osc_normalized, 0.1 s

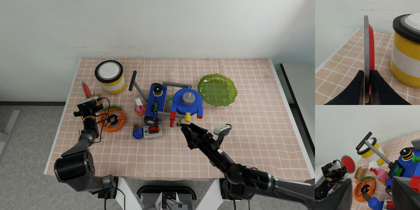R 196 -70 308, 77 62 -15, 44 -69 -58, 45. L 401 426 159, 90 32 -28, 34 -94 0, 8. Camera -42 36 947, 47 2 -88, 1 -100 -2

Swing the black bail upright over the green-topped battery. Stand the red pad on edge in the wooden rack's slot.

[0.003, -0.063, -0.054, 0.013, 0.036, -0.056, 0.09, 0.000, 0.000, 0.000, 0.000, 0.000, 0.000, 1.00]
